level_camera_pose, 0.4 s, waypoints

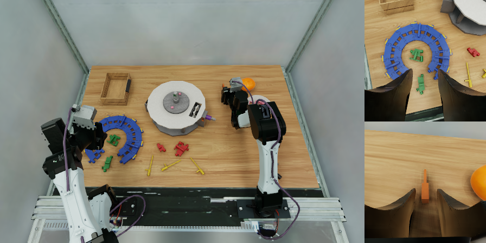R 214 917 717, -19 15 97, 98 0 19, 37. L -325 725 372, 20 54 82, 97 1 -25, 43. Camera 941, -2 86 50, 100 2 0
R554729429481515597598500519037 L419681343520554582597501475043

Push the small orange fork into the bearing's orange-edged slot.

R553731429481517597598500519038 L419681343520554582597501476044
